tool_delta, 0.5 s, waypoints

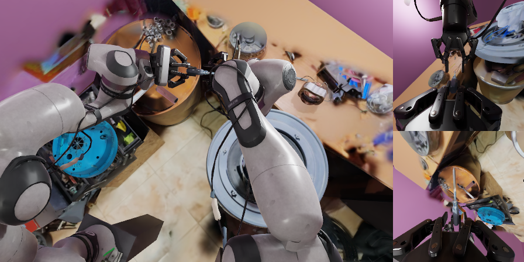R -38 850 414, -63 68 38, -14 38 -91, 48. L -89 857 426, 81 58 11, -14 38 -91, 23. Camera 1283, -8 97 23, 100 9 0

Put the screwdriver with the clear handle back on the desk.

R501497536500501500453 L500500500500500500477
